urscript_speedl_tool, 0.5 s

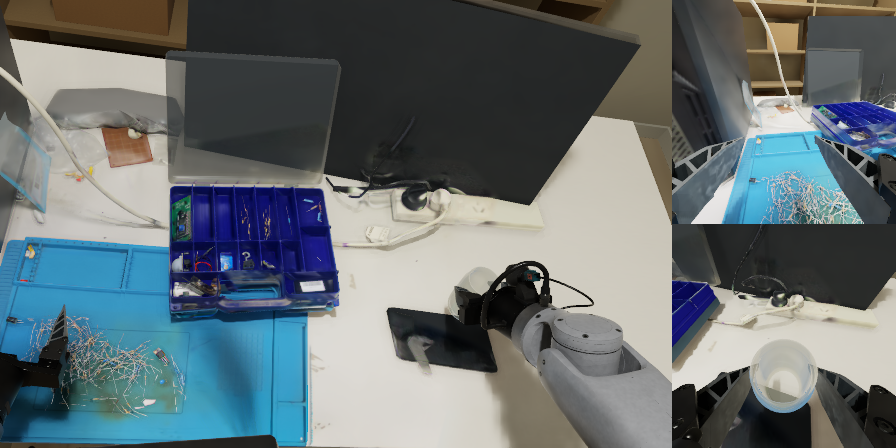R 383 806 450, -18 67 72, 97 0 24, 57. L -230 759 331, 7 26 96, 100 -1 -7, 83. Camera 893, 17 82 55, 98 -20 0

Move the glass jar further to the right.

speedl(in_tool([0.021, 0.135, 0.025, -0.06, -0.01, 0.06]), a=5) # right
rq_move(114) # right
speedl(in_tool([0.000, 0.000, 0.000, 0.00, 0.00, 0.00]), a=5) # left
rq_move(0) # left
